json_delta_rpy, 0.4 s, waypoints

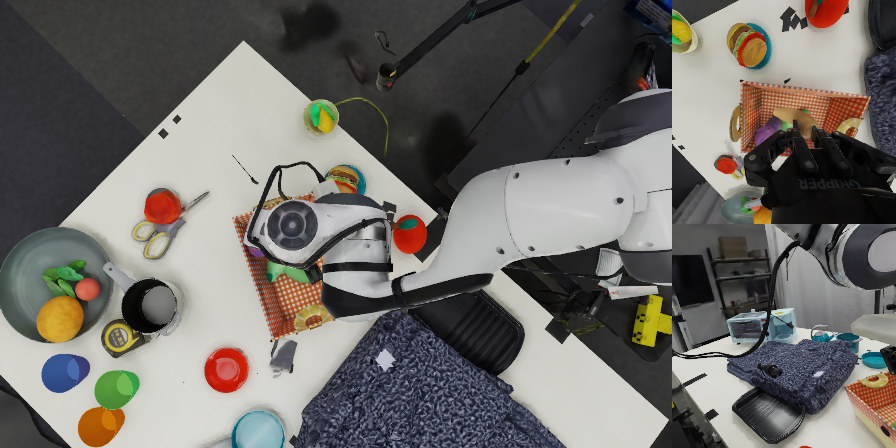R 527 -412 149, 3 1 -100, 36 93 2, 22. Camera 551 -309 1215, -10 -9 -99, -67 74 0

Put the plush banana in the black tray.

{"arm": {"position": {"x": -35.5, "y": 92.6, "z": 56.8}, "rotation": {"roll": -0.5, "pitch": 2.2, "yaw": -11.3}, "grip": 0.00}}
